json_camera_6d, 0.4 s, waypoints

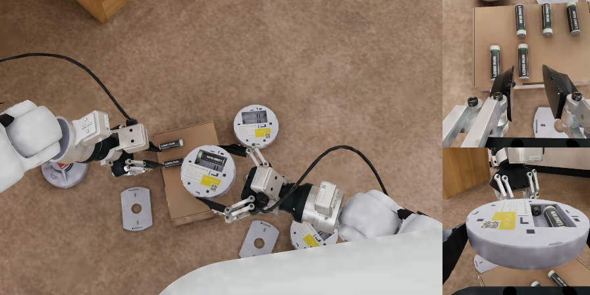R -28 43 1009, -92 -28 28, 36 -89 27, 97. L -123 21 1110, 57 17 80, 15 94 -30, 30. Camera 1192, 0 -30 -95
{"right": {"position": [-0.028, 0.043, 1.009], "rotation": [-0.170, -0.352, -0.921, 0.357, -0.893, 0.275], "gripper": 0.097}, "left": {"position": [-0.123, 0.021, 1.110], "rotation": [0.805, -0.294, -0.514, 0.151, 0.941, -0.302], "gripper": 0.030}}

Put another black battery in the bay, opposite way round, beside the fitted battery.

{"right": {"position": [-0.029, 0.042, 1.009], "rotation": [-0.169, -0.351, -0.921, 0.357, -0.893, 0.274], "gripper": 0.056}, "left": {"position": [-0.118, 0.027, 1.135], "rotation": [0.802, -0.328, -0.498, 0.200, 0.935, -0.293], "gripper": 0.031}}
